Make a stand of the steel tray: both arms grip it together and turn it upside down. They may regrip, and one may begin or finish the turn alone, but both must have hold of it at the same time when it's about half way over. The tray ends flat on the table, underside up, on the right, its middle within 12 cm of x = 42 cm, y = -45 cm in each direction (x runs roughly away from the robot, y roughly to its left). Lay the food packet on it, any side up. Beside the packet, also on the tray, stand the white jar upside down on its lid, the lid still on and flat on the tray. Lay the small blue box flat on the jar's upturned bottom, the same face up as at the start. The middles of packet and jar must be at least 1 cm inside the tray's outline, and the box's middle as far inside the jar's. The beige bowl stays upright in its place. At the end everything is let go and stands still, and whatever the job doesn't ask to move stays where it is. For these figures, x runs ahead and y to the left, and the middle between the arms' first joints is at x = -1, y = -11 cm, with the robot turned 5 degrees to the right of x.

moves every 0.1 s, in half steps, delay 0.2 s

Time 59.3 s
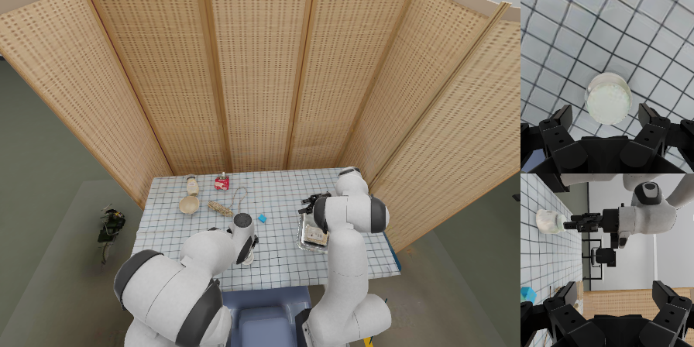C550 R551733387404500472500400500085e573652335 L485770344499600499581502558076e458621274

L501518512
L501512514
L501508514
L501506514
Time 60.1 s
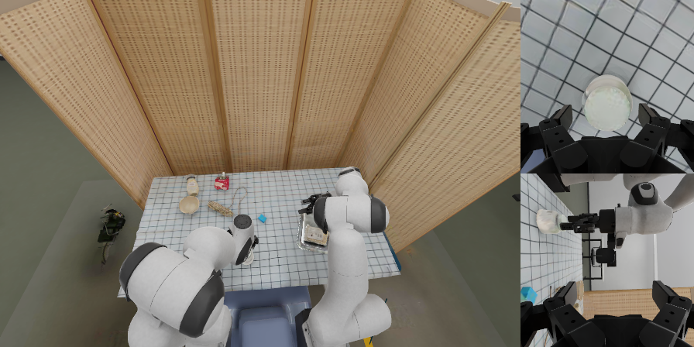C550 R551733387404500472500400500085e573652335 L485772345499600500581501559076e458621277

L504500504
hold
hold
hold
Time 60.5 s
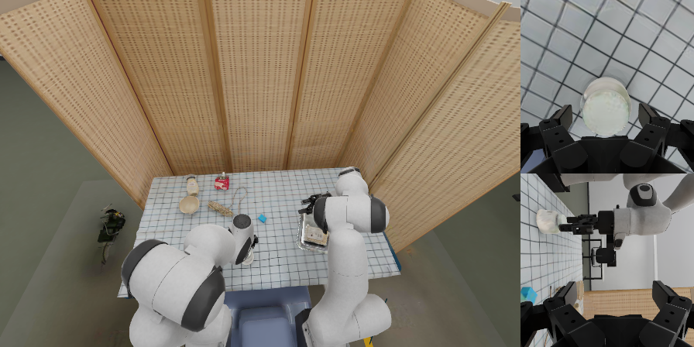C550 R551733387404500472500400500085e572652335 L485772346500600500581500559076e458622279

hold
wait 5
L498500498500500500460
L498500498500500500460
L498500498500500500460
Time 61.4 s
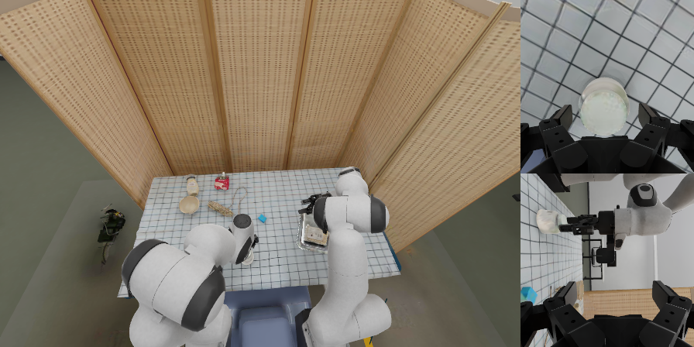C550 R551733387404500472500400500085e572652335 L485772346500600500581500559073e458622279

L498500498500500500460
L498500498500500500460
L498500496500500500460
L498500496500500500460
